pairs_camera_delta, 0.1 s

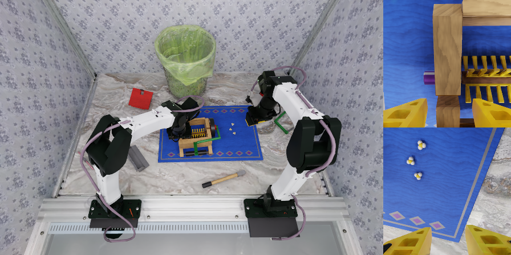R 274 -24 852, -8 48 87, 96 -19 19, 30. L -53 34 892, 0 32 95, 99 -10 3, 39. Camera 853, -1 -50 -87

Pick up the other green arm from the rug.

R: position x=+44 y=+0 z=+10 rotation rx=+3.4 ry=-2.0 rz=-5.8 grip=+1 | L: position x=+2 y=-2 z=-3 rotation rx=+0.7 ry=+0.1 rz=+0.6 grip=+1
